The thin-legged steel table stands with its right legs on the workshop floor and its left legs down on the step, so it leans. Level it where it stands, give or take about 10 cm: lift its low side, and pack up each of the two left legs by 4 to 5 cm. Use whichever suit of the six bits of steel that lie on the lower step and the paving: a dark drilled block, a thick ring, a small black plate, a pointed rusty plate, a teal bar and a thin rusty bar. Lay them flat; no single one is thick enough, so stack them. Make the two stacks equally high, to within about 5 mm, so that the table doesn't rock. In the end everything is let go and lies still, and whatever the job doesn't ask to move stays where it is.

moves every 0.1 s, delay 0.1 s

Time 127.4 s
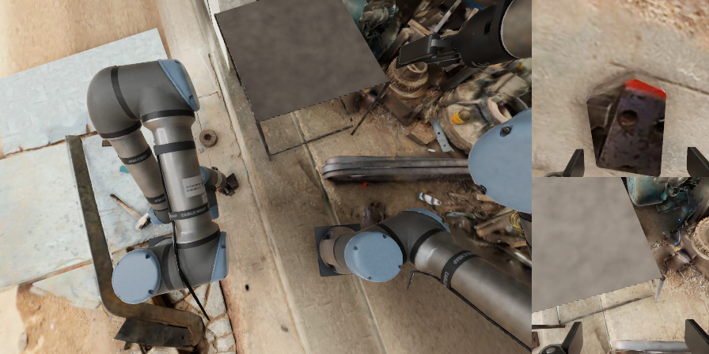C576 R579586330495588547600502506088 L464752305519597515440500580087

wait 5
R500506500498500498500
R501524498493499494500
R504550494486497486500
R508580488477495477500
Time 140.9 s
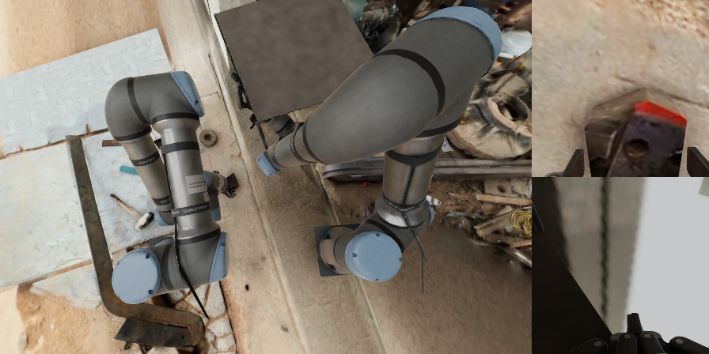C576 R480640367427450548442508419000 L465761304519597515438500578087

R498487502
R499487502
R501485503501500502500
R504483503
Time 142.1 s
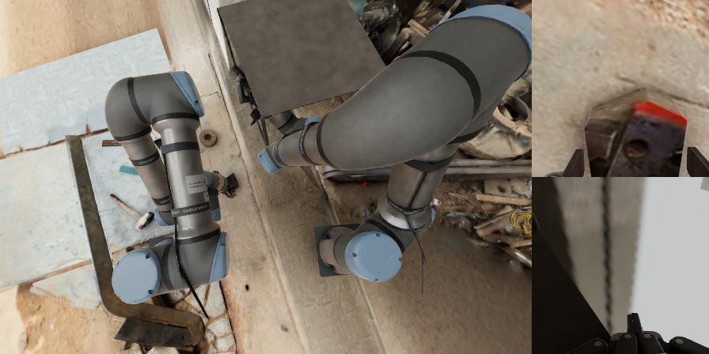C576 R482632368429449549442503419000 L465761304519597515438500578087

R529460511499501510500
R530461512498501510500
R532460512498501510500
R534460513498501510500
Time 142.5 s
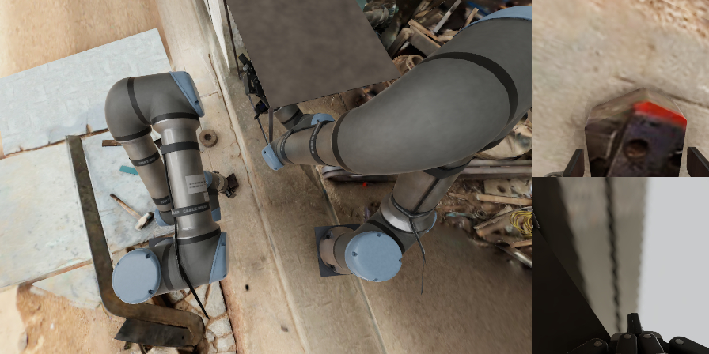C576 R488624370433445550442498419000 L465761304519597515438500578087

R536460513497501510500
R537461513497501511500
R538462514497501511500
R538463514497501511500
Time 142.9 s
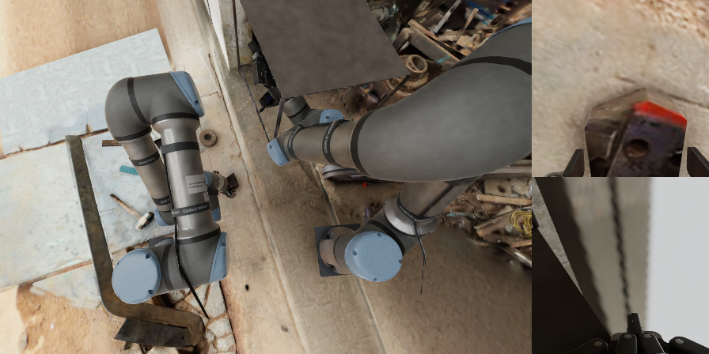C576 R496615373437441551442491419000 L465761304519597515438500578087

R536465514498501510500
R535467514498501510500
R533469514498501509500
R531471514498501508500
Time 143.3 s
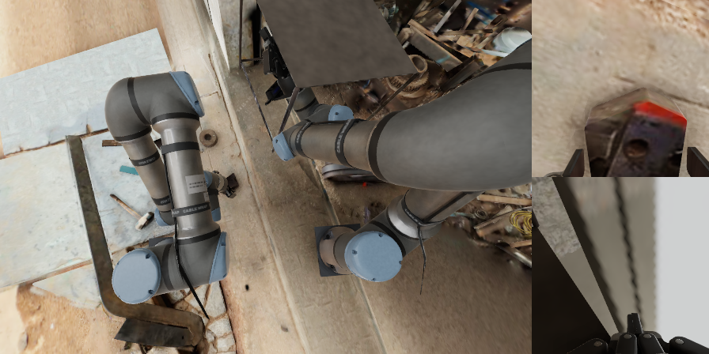C576 R503608376442438553443484419000 L465761304519597515438500578087

R527475512498501507500
R524478511498501506500
R522482509499501506500
R520484508499501505500
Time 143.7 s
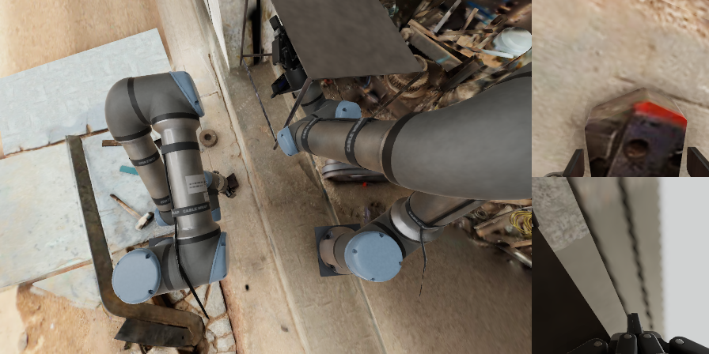C576 R509602378446436554444480420000 L465761304519597515438500578087

R516488506500501504500
R511490505500501503500
R507493504
R504494504
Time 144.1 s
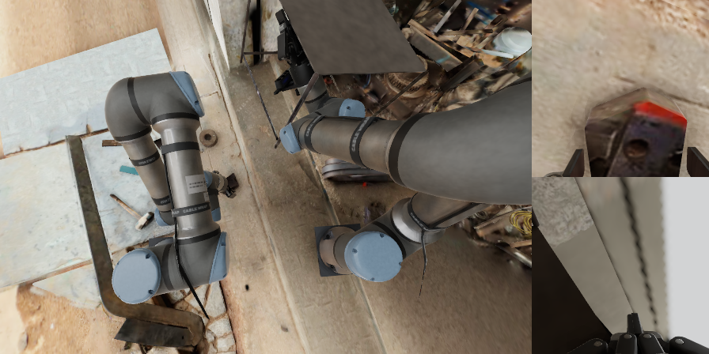C576 R513600379448435555444477420000 L465761304519597515438500578087

R500500500500500500500
R500500500
R499500499
R499500499
R498500499
R498499499
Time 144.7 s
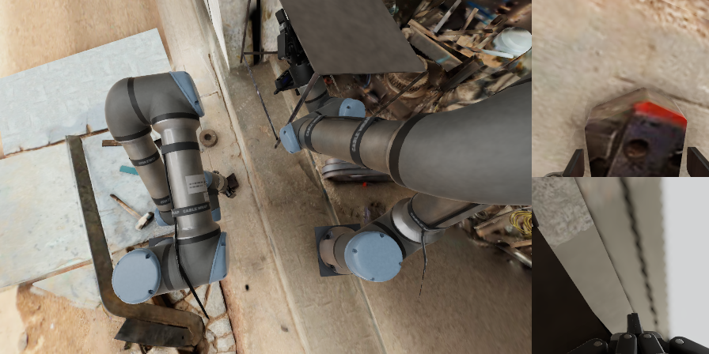C576 R512600379448435555444477420000 L465761304519597515438500578087

R498499500
R498498500
R498498500
R498498500
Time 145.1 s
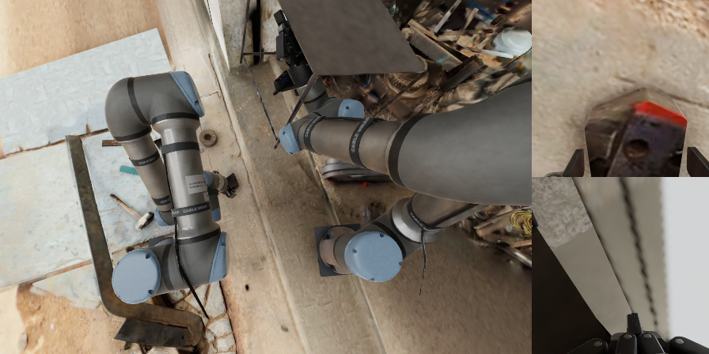C576 R511600379447435555444477420000 L465761304519597515438500578087

R498498500
R499498500
R500498500
R500497501
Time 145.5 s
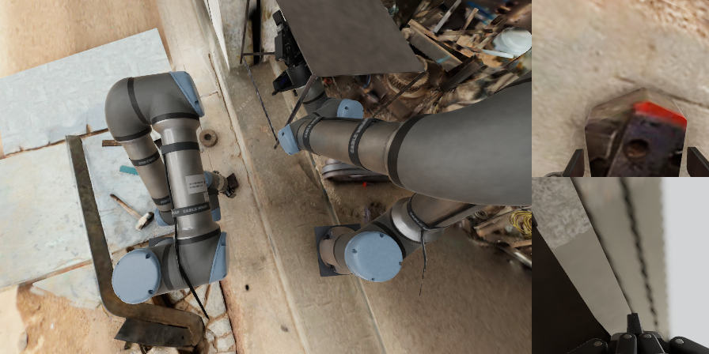C576 R511600379447435555444477420000 L465761304519597515438500578087

R501497501
R501497501
R501497501
R501497501
R501497501
R501497501
R501497501 L500500500500500500460
R501497501 L500500500500500500460
R501497501 L500500500500500500460
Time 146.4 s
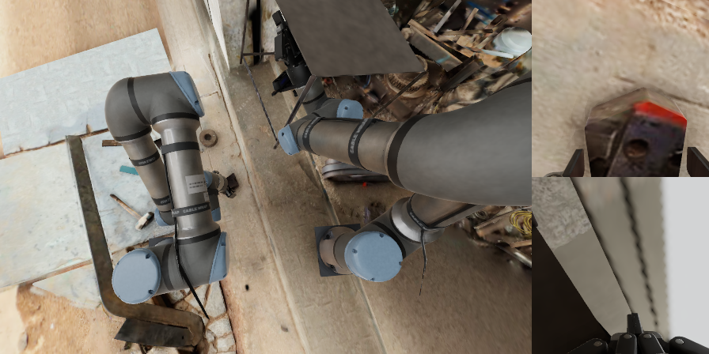C576 R511600379447435555444477420000 L465761304519597515438500578087

R501497501
R501497501 L500499500500500500460
R501497501 L500499500500500500460
R501497501 L500496500500500500460
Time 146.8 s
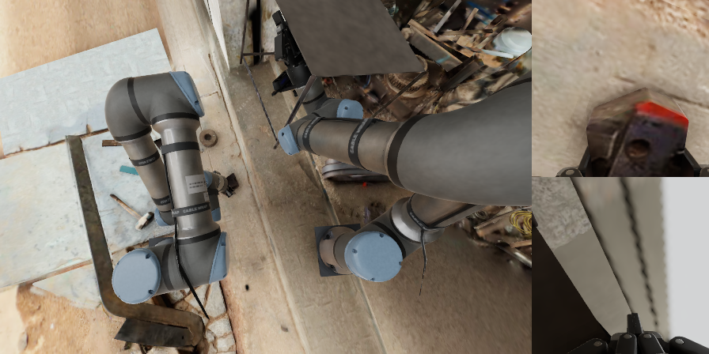C576 R511600379447435555444477420000 L465761304519597515438500578071

R501497501 L500493499
R501497501 L500485499
R501497501 L500478499
R501497501 L501463500
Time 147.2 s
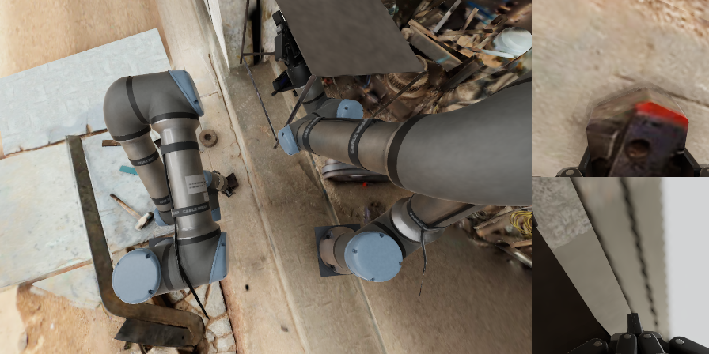C576 R511600379447435555444477420000 L465760304519597515438500578071

R501497501 L502449501500501500490
R501497501 L504435501
R501497501 L506424501500503500490
R501497501 L507417501500504500490
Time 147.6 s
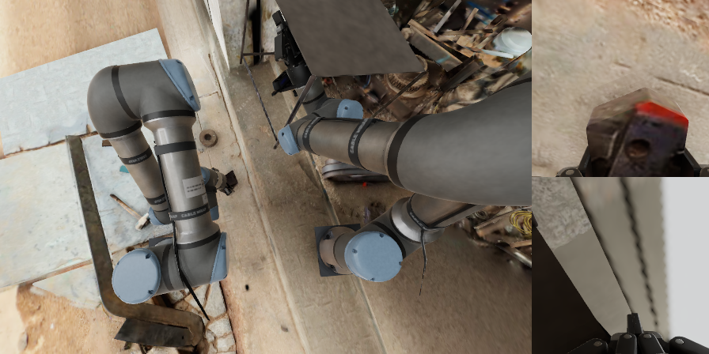C576 R511600379447435555444477420000 L465749304519597515438500579071

R501497501 L507413501500504500490
R501497501 L508411501500504500490
R501497501 L508411501500504500490
R501497501 L507432500500503500490
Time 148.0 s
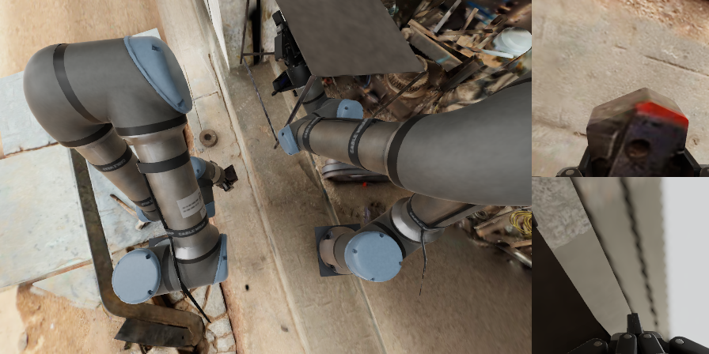C576 R511600379447435555444477420000 L466728305519597514441500580071

R501497501 L505454499
R501497501 L503474498
R501497501 L502487498
R501497501 L501494499
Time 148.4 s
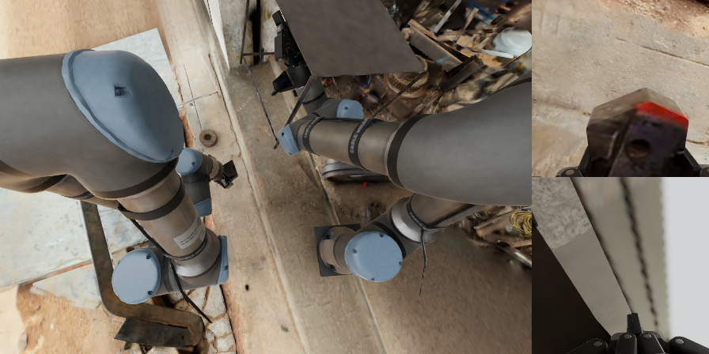C576 R511600379447435555444477420000 L467715306519597514442500582071

R501497501 L501497499
R501497501
R501497501
R501497501
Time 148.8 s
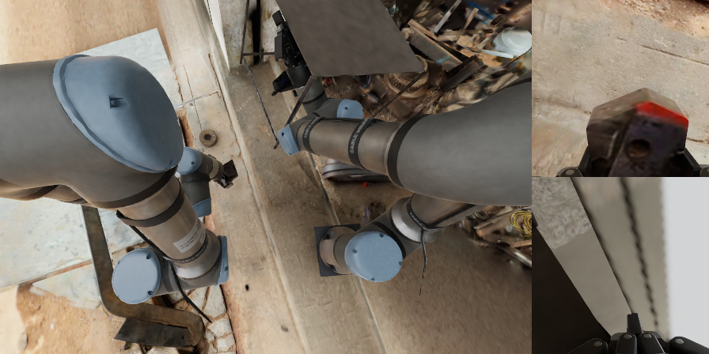C576 R511600379447435555444477420000 L468714305520597514442500582071

R501497501
R501497501 L506503506500504500490
R501497501 L524509522500515500490
R501497501 L552517541500529500490
R501497501 L585524556500542500490
R501497501 L613527561500551499490
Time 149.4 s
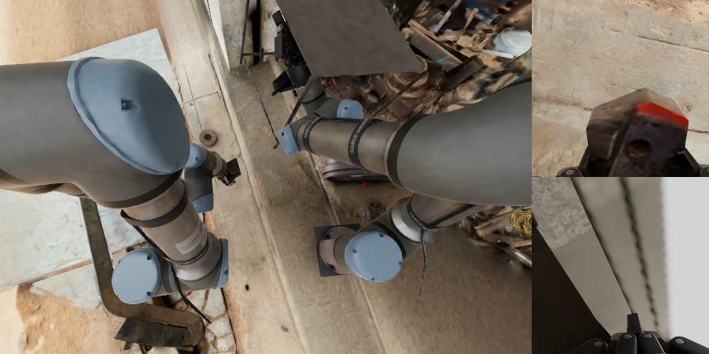C576 R511600379447435555444477420000 L473716310521597512451500587071

R501497501 L597521547500541499490
R501497501 L601519538500540499490
R501497501 L584514524500531500490
R501497501 L561510515500522500490
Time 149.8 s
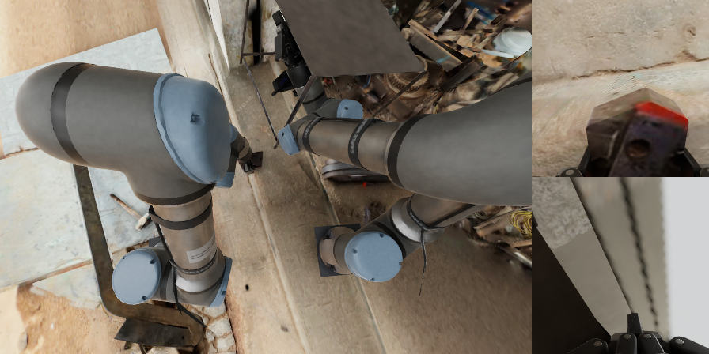C576 R511600379447435555444477420000 L496721322524597503486500599071

R501497501 L540506509500514500490
R501497501 L522504504500508500490
R501497501 L511502502500504500490
R501497501 L505501501
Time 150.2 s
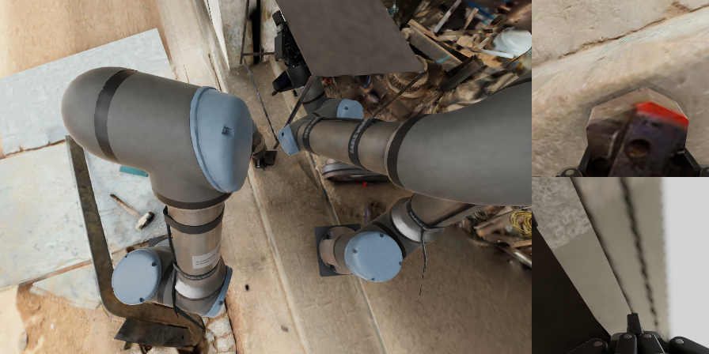C576 R511600379447435555444477420000 L508723325524597500501500600071

R501497501 L503501500
R501497501
R501497501
R501497501
R501497501
R501497501 L500504501
R501497501 L499507501
R501497501 L499509501
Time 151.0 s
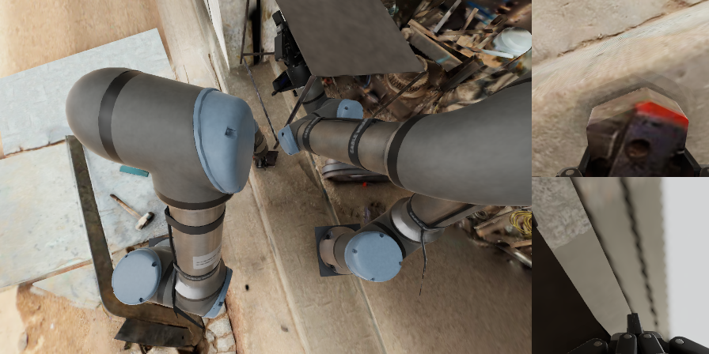C576 R511600379447435555444477420000 L509723325524597499502500600071

R501497501 L499509501
R501497501 L499507501
R501497501 L499506501
R501497501 L500504501500500500516
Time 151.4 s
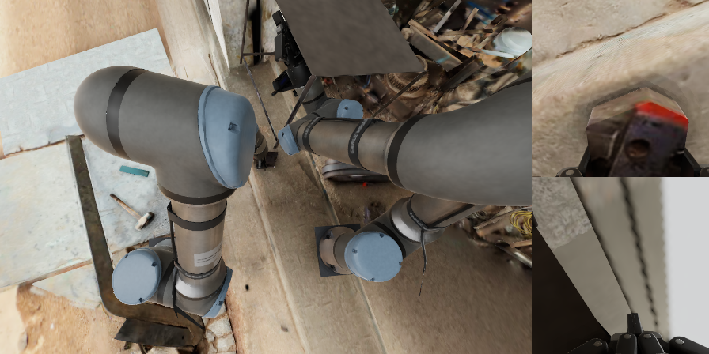C576 R511600379447435555444477420000 L509725325524597499502500600071

R501497501 L500503501500500500516
R501497501 L500501501500500500516
R501497501 L500500501500500500516
R501497501 L495492500500500500513
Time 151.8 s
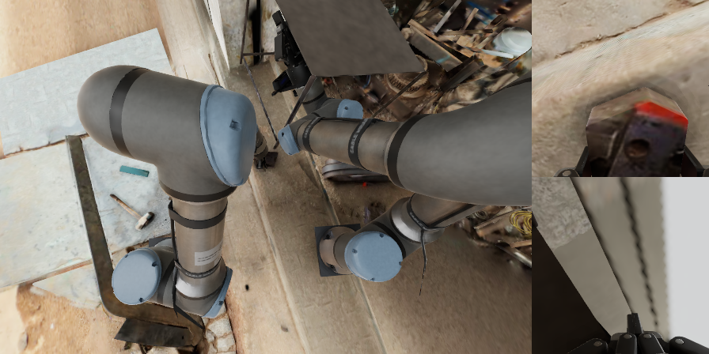C576 R511600379447435555444477420000 L509726325524597499502500600081

R501497501 L491485500
R501497501 L478471495499498500500
R501497501 L466459491499496500500
R501497501 L454453486497488500494
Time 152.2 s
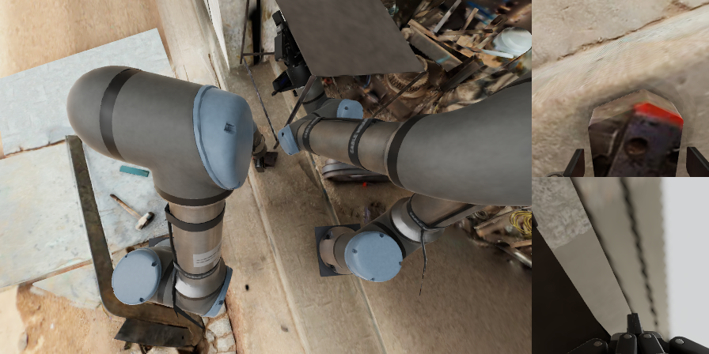C576 R511600379447435555444477420000 L507723325524597499502500600087

R501497501 L445450482495481500494
R501497501 L439449479494475500488
R501497501 L436449477493471500488
R501497501 L434450476493469500488
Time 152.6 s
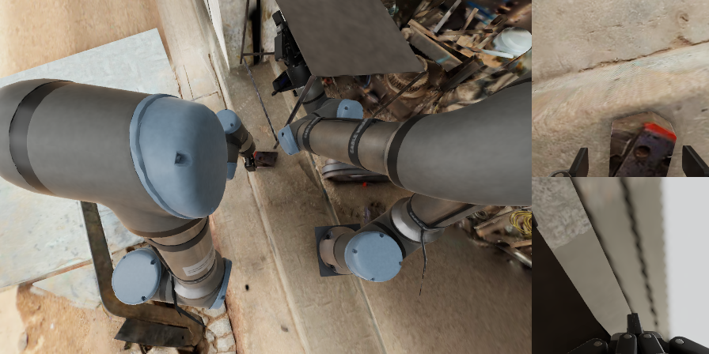C576 R511600379447435555444477420000 L495711321524597499489504599081

R501497501 L433450475492468500489
R501497501 L449462481488453500494
R501497501 L465474486484438500495
R501497501 L480486491481424500500
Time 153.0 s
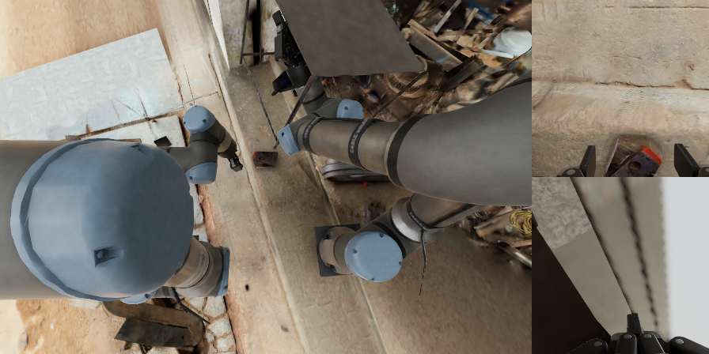C576 R511600379447435555444477420000 L480700316524597499461510591070

R501497501 L490493495479414500500
R501497501 L495497497478409500500
R501497501 L498498498477406500500
R501497501 L499499499476403500500
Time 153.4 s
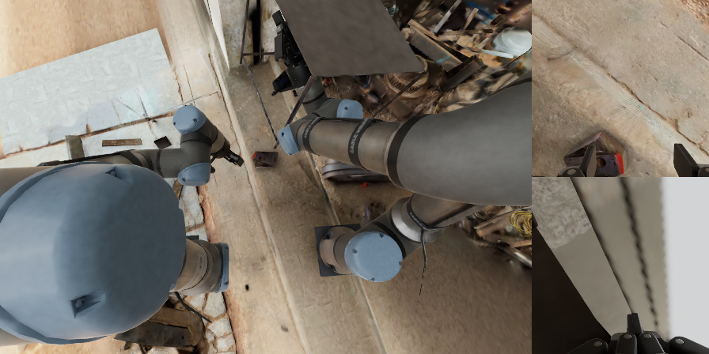C576 R511600379447435555444477420000 L476697315524597499414522547070

R501497501 L500499500475400500500
R501497501 L500499500474397501500
R501497501 L500499500473394501500
R501497501 L499500500478413501500
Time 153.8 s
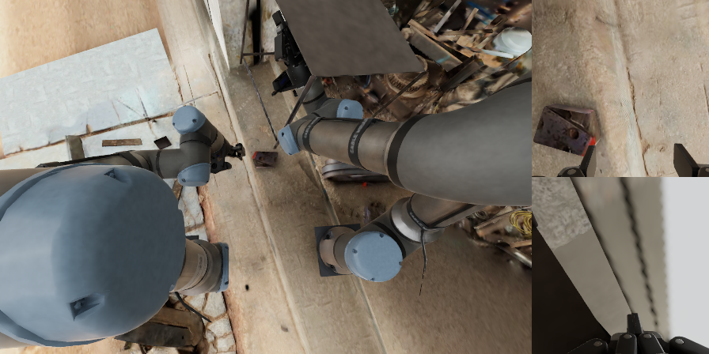C576 R511600379447435555444477420000 L476697315524597500405524478070

R501497501 L499500500483433501500
R501497501 L499500500488452500500
R501497501 L500500500493471500500
R501497501 L500500500496485500500
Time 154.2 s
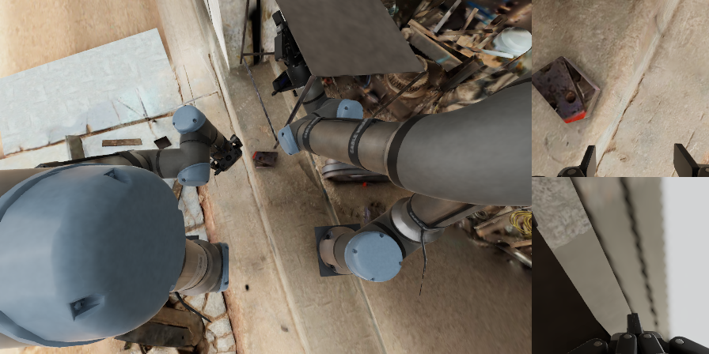C576 R511600379447435555444477420000 L476697315524597499433516428070

R501497501 L500500500498493500500
R501497501 L499500500499497500500
R501497501
R501497501
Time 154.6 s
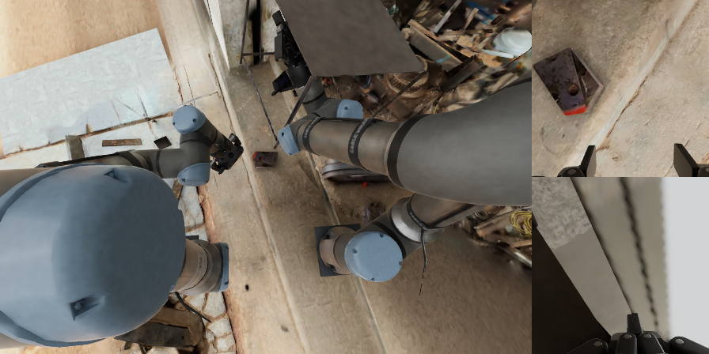C576 R511600379447435555444477420000 L476697315524597499440514421070

R501497501
R501497501 L498501500500498500500
R501497501 L494504502499495501500
R501497501 L487509504497490503500
R501497501 L478516507494485505500
R501497501 L468523509492478507500
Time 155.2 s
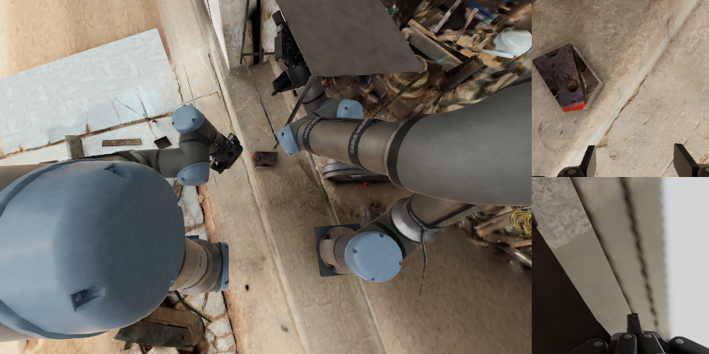C576 R511600379447435555444477420000 L475698316523597499443513419070

R501497501 L458530511490472508500
R501497501 L449537511488466510500
R501497501 L441543510487461512500
R501497501 L434548508485456514500
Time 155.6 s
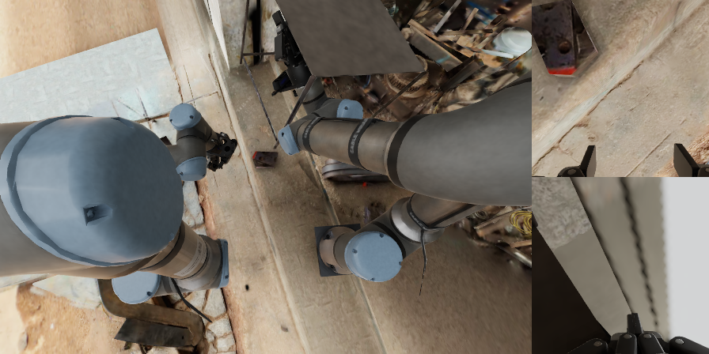C576 R511600379447435555444477420000 L466705318518598496461503408070

R501497501 L429552505485452516500
R501497501 L424556501484449517500
R501497501 L421558496484447519500
R501497501 L420560490484446520500
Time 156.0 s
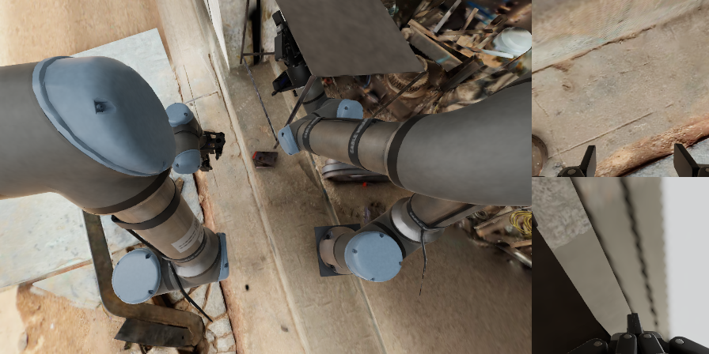C576 R511600379447435555444477420000 L449717320508599488499488401070

R501497501 L420561485485446521500
R501497501 L421562479486446522500
R501497501 L424561474486448523500
R501497501 L428559470487449523500
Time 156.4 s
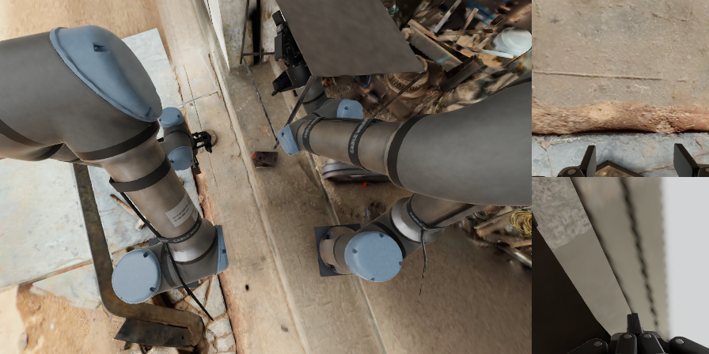C576 R511600379447435555444477420000 L430731317500597477545479413070

R501497501 L433556466488452523500
R501497501 L439553464489455523500
R501497501 L446549463490459522500
R501497501 L452544464491463521500
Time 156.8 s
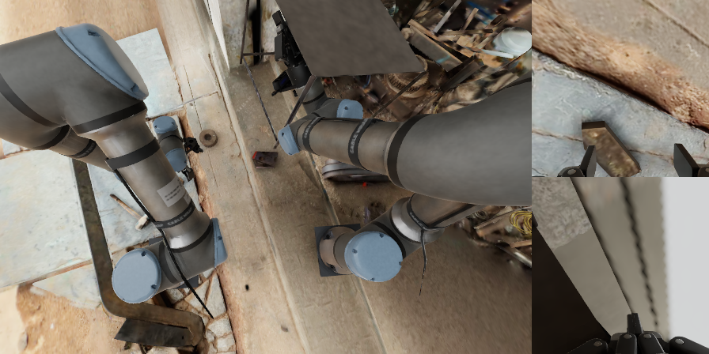C576 R511600379447435555444477420000 L413745309493593465579484441070

R501497501 L460539466492467519500
R501497501 L467533469493472516500
R501497501 L474526475495478513500
R501497501 L482519481496484509500
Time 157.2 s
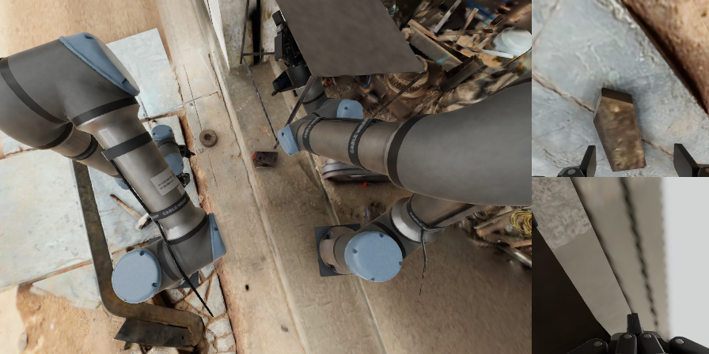C576 R511600379447435555444477420000 L403755301490589456594494467070

R501497501 L488512488498490506500
R501497501 L493507493498495504500
R501497501 L496503496499497502500
R501497501 L498501498
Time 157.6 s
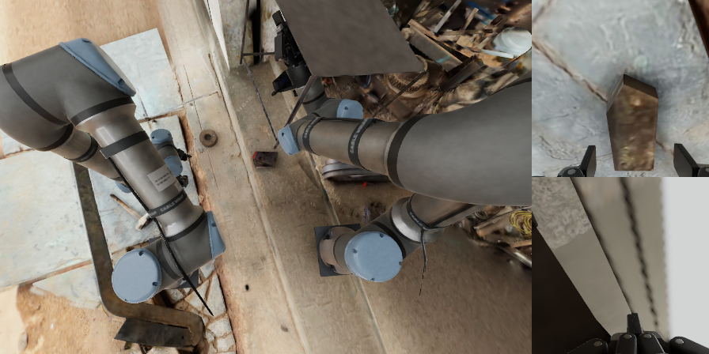C576 R511600379447435555444477420000 L400758298489588453597500477070

R501497501
R501497501
R501497501
R501497501
R501497501
R501497501 L500501500
R501497501 L500502499
R501497501 L501503499
R501497501 L500504499
